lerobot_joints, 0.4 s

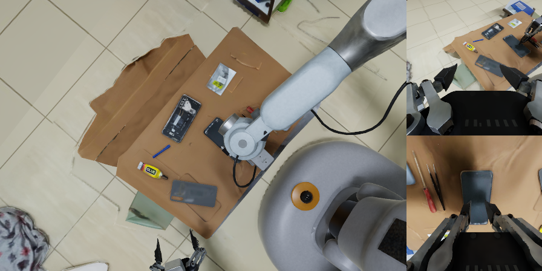R joints 26 70 -81 92 -10 6 -67, 411 -12 41, -1 0 -100, 16 99 0, 31. L joints 111 -18 -62 -117 -56 25 22, 417 306 162, 57 -45 -68, -61 -79 0, 92. Camera 476 66 966, 3 -5 -100, -83 -55 0
{"right_j1.pos": 25.6, "right_j2.pos": 70.1, "right_j3.pos": -81.3, "right_j4.pos": 91.7, "right_j5.pos": -10.3, "right_j6.pos": 5.9, "right_j7.pos": -66.9, "right_grip.pos": 33, "left_j1.pos": 111.2, "left_j2.pos": -17.6, "left_j3.pos": -62.4, "left_j4.pos": -116.9, "left_j5.pos": -55.7, "left_j6.pos": 25.4, "left_j7.pos": 21.6, "left_grip.pos": 100}

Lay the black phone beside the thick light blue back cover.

{"right_j1.pos": 24.6, "right_j2.pos": 70.3, "right_j3.pos": -82.0, "right_j4.pos": 90.9, "right_j5.pos": -11.3, "right_j6.pos": 6.0, "right_j7.pos": -65.7, "right_grip.pos": 99, "left_j1.pos": 111.2, "left_j2.pos": -17.6, "left_j3.pos": -62.4, "left_j4.pos": -116.9, "left_j5.pos": -55.7, "left_j6.pos": 25.4, "left_j7.pos": 21.6, "left_grip.pos": 100}
